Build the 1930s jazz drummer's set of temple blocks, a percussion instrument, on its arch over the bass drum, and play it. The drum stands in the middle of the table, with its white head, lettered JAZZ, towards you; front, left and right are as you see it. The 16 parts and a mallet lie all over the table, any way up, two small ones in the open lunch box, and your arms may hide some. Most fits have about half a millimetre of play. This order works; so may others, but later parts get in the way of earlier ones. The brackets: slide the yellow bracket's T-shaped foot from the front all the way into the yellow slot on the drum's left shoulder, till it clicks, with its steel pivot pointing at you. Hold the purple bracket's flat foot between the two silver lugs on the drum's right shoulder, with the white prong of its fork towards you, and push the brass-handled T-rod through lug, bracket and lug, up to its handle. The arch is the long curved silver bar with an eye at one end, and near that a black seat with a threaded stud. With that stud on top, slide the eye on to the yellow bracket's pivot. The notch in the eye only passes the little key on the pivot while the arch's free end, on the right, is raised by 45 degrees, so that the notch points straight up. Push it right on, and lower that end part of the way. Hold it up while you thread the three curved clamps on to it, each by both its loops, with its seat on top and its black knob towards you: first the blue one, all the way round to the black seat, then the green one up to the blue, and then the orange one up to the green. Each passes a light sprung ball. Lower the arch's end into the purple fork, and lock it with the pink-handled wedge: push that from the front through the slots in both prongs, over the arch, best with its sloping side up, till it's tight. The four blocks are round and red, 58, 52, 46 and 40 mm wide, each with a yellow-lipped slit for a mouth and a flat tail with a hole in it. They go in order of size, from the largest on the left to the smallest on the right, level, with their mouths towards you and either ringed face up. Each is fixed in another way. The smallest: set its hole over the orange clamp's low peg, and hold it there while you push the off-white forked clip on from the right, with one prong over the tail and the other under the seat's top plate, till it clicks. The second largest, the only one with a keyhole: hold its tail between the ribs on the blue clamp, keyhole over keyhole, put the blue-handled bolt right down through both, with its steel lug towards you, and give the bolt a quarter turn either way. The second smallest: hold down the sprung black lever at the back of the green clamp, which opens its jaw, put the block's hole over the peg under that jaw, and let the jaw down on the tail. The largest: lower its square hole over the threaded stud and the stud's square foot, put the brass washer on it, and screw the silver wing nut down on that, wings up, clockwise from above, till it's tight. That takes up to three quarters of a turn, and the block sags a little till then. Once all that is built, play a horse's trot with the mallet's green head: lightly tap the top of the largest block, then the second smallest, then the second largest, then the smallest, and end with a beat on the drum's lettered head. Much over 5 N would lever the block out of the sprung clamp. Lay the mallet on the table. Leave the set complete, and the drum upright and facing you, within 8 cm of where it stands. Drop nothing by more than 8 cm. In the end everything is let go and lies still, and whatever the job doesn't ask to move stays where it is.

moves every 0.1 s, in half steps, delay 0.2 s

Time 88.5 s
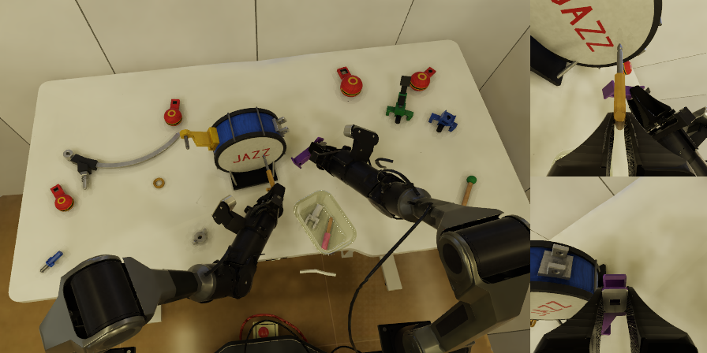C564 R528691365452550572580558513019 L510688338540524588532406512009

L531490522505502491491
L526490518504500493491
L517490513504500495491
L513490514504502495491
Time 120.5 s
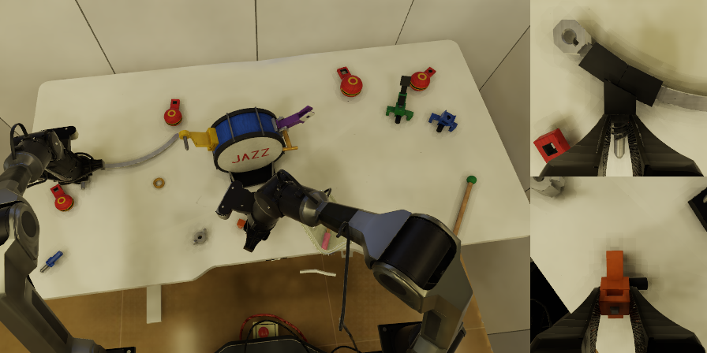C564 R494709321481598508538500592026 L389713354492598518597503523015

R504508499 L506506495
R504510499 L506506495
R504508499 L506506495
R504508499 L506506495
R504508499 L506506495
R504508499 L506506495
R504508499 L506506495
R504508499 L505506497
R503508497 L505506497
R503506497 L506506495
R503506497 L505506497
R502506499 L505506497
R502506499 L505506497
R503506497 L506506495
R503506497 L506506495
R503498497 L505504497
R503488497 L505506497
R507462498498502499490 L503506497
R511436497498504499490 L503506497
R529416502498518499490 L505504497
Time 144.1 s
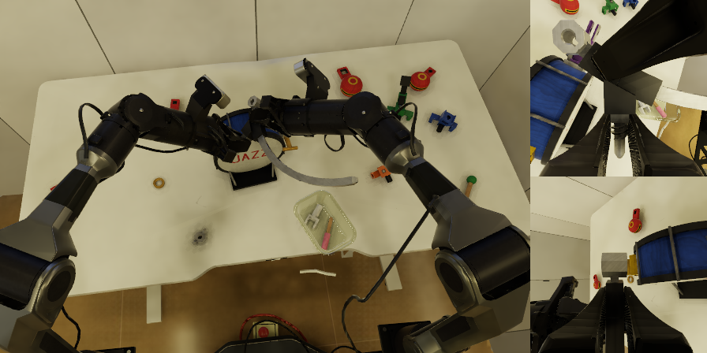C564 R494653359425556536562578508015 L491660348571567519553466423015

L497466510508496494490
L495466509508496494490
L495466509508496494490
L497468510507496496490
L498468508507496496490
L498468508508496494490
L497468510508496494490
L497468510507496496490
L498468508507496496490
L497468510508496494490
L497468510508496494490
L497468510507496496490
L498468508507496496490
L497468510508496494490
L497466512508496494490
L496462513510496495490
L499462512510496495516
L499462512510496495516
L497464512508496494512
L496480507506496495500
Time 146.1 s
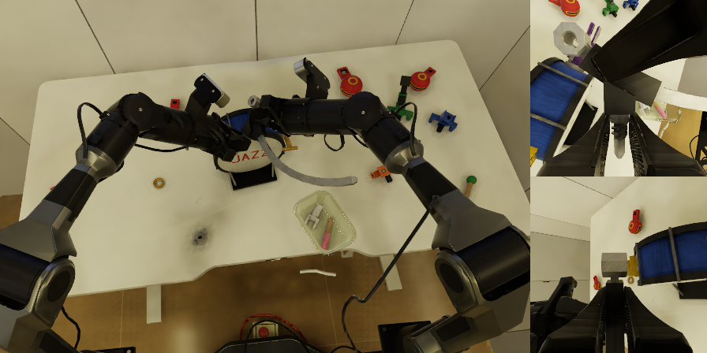C564 R495653359426556537562578507015 L491657349572566521553467422029

L496490505
L496492505
L495496503
L495498503
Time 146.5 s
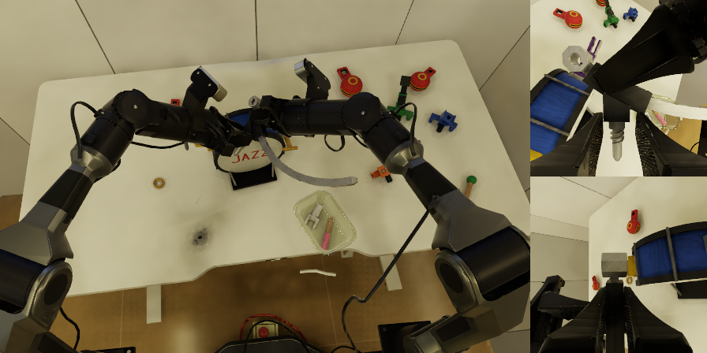C564 R495653359426556537563578507015 L491655350573564523554467422030

L495498503
L495498503
L495498503
L495498503
L496498501
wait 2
L498504501
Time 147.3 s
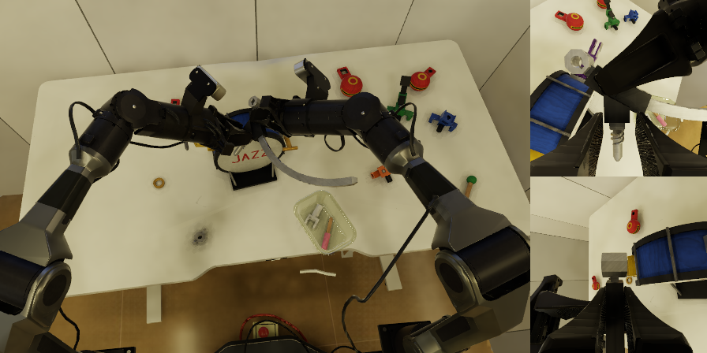C564 R495653359426556537563578507015 L491654350573563524554468422030

L498504501
L498504499
L498504499
L498504499
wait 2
L483488495
L467474491
L456462485
L454458480
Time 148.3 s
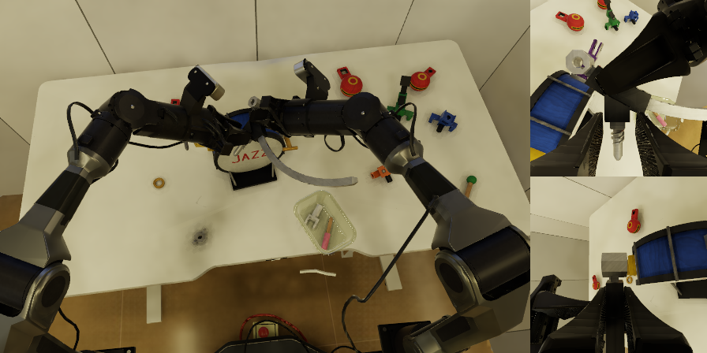C564 R495653359426556536562578507015 L489652350573563526555468423030

L470472483
L484484489
L496494493
L499498496
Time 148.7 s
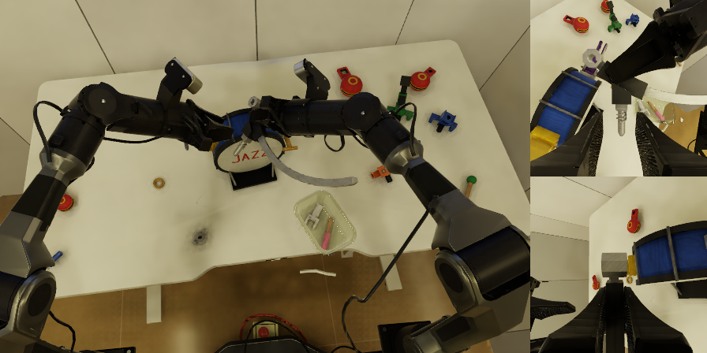C564 R495653359426556536562578507015 L483647348573563526555468423030

L499498496
L499498496
L499498496
L499498496
L499498496
L499498496
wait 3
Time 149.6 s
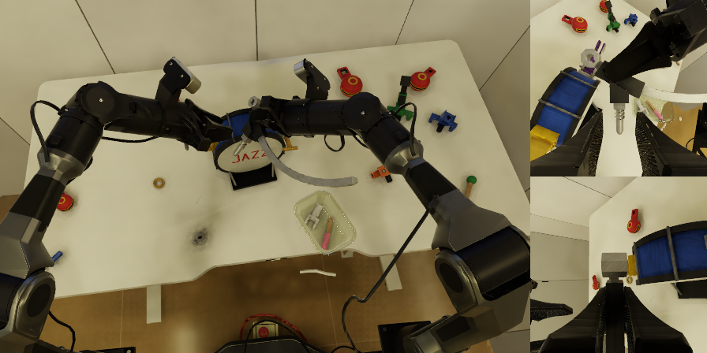C564 R495653359426556536562578507015 L483646348574563525554467422030

hold
hold
L502500494501494498509
L505500489500486494509
L508498479502474486505
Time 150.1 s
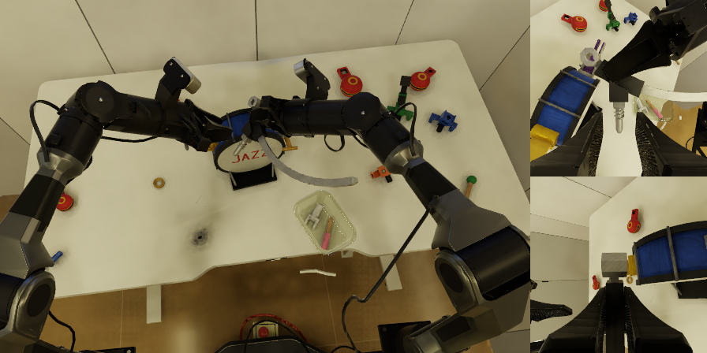C564 R495653359426556536562578507015 L483646348573563525554468422034

L514498473504466478500
L519494470503460474500
L519492470504458472500
L517494484504456472500
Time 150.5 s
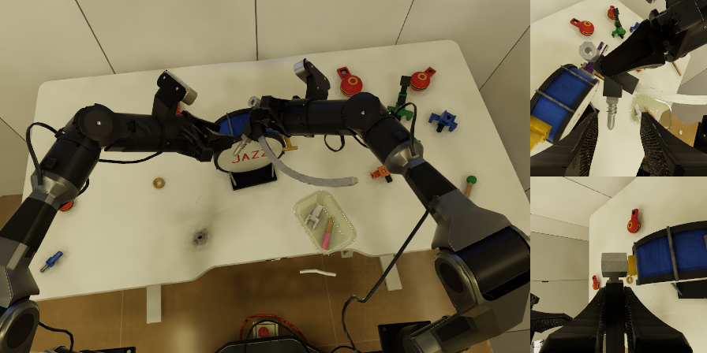C564 R495653359426556536562578507015 L484646343573557537563464431039

L517498499503456474500
L513502512503454476500
L509504519503454476500
L503506520503454476500
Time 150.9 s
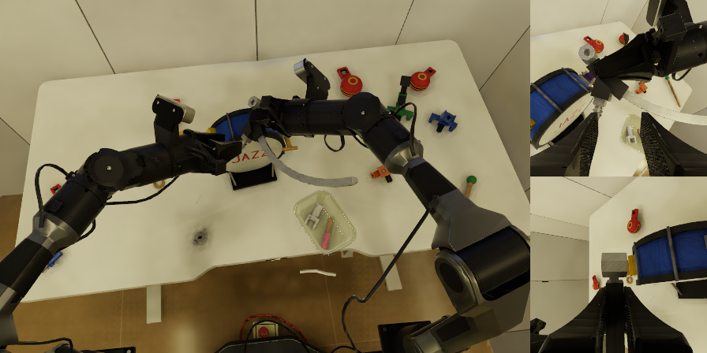C564 R495653359426556536562578507015 L487646340569547555572456446039

L495506517503454476500
L488506511503454476500
L484504506505454476500
L479500502507456475500
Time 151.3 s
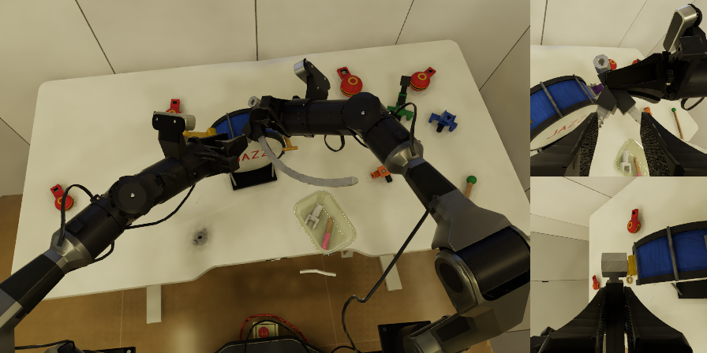C564 R495653359426556536562578507015 L487647343559537571577447464039

L473498499509456476500
R496496499494502505490 L465496492512458474500
R493490496487504509490 L460496486515458477500
R488482490473508513490 L454494480515458475500
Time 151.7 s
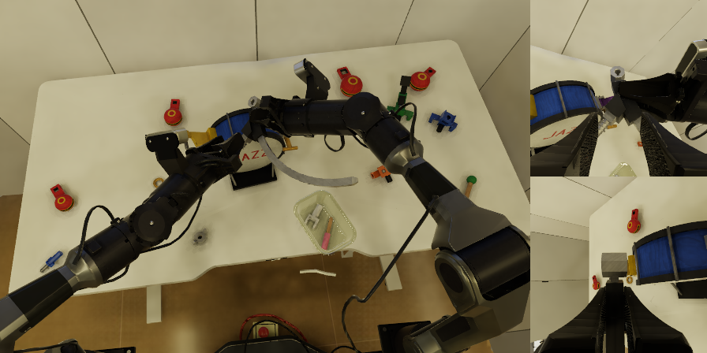C564 R494653359426556536562578507015 L485647342545527585576437480039

R483476487461512518490 L448492477517458476500
R482474484457514519490 L442488471519460476500
R482474482455514518490 L437486465521460477500
R480482482455512518490 L443486467520466483500
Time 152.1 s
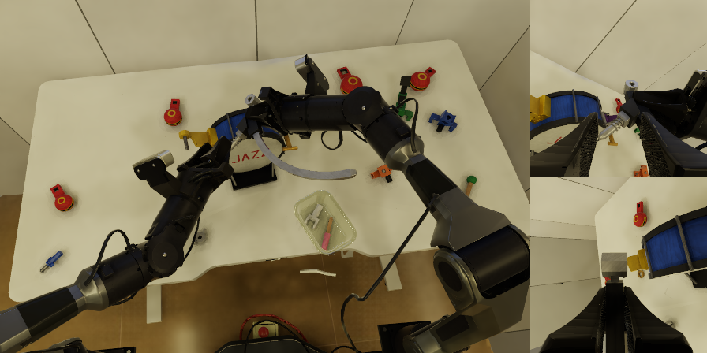C564 R492648358422554532554583490015 L478646339528515595569428491039

R480490482453510518490 L450488471517472486500
R480504482454510516490 L468494482510482493500
R480512482452510515490 L481498488505490497500
R478516481452510515490 L490502493
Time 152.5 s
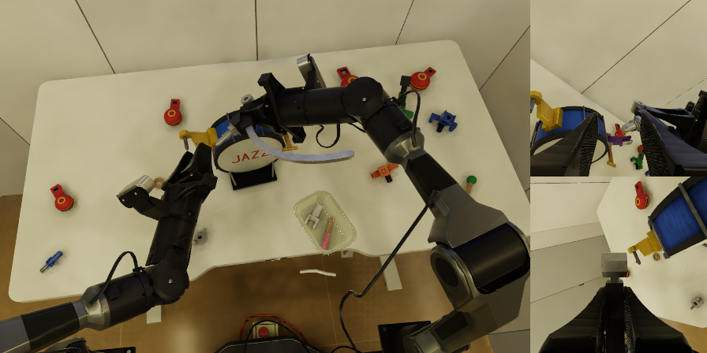C564 R490645356419554525545583466015 L471643335513504599563423495039

R478516483452510515490 L493504494
R478514483452510515490 L495504496
R478514483452510515490 L495504496
R478514481450510515490 L495504496
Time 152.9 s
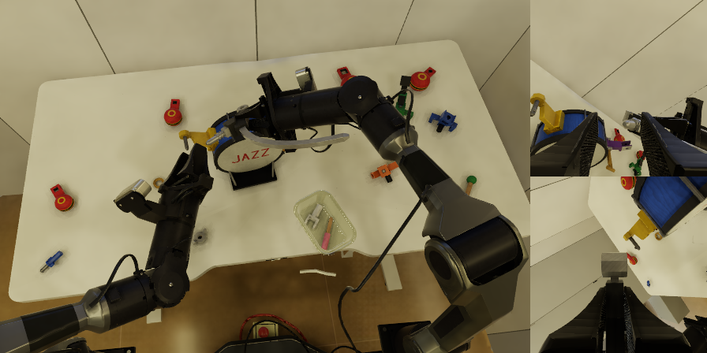C564 R488648354417552517535574443015 L470643334512504599562422495039

R478514481449510517490 L495504496
R479514479449510517490 L495504496
R479516479450510515490 L495502496
R479522479450510515490 L499502498
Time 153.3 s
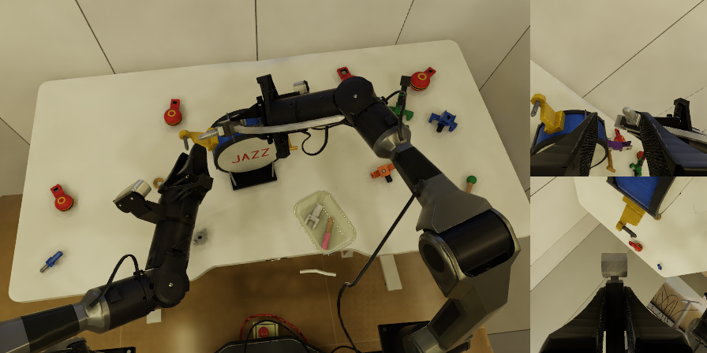C564 R485649353413548511524561424015 L470643334511503599563422495039

R479526477448510514490
R480526475448508514490
R480524475450508515490
R483520479462504510490
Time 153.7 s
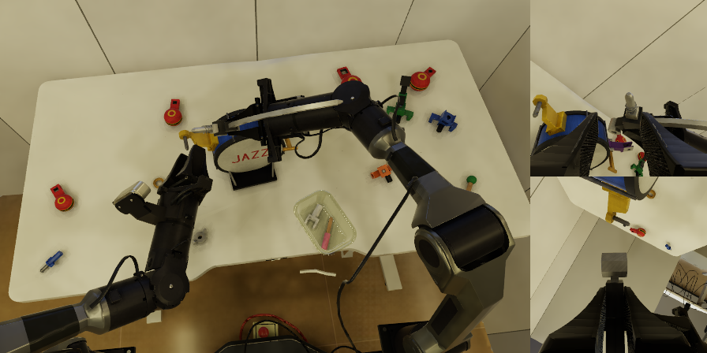C564 R482651351410543506514542410015 L469643334511503599563422495039

R485518481464504508490
R485518479464504508490
R485518479464504510490
R485518479466502509490
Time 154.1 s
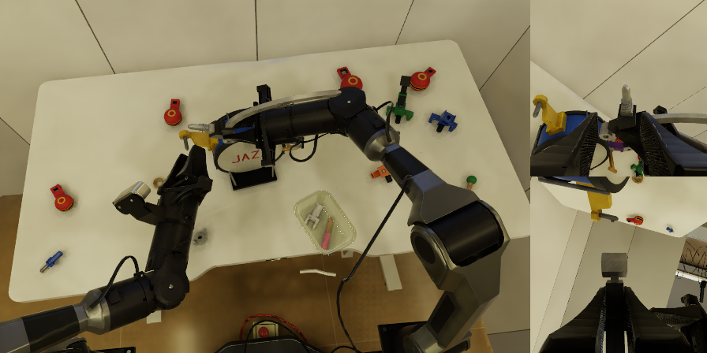C564 R481653350407538503507526404015 L469643334511503599563423495039

R485518479469502508490
R489514480476500505490
R492512483485498502490
R494510484489498501490
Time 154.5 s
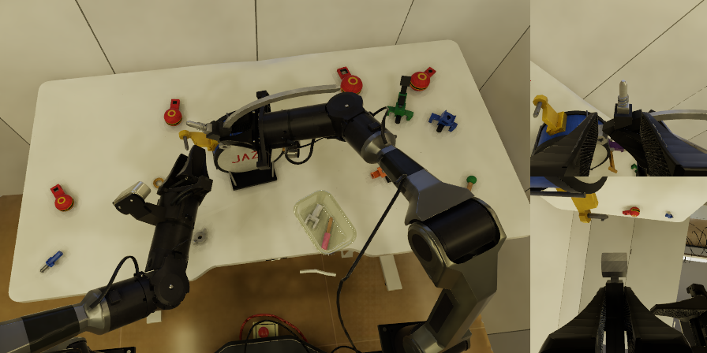C564 R479654349406534501503513401015 L469643334511503599563423495039

R494510484492498500490
R494510484492498500490
R496510486492498500490
R496510486492498500490
